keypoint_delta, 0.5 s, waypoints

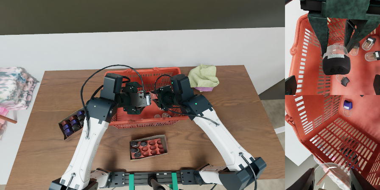R 58 621 319, -63 65 44, 14 64 -75, 40. L 0 573 288, 66 62 42, 10 49 -87, 88. Camera 916, 0 89 46, 100 0 0

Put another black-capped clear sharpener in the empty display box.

R500500500501503496499497504 L532526522493499504496517486
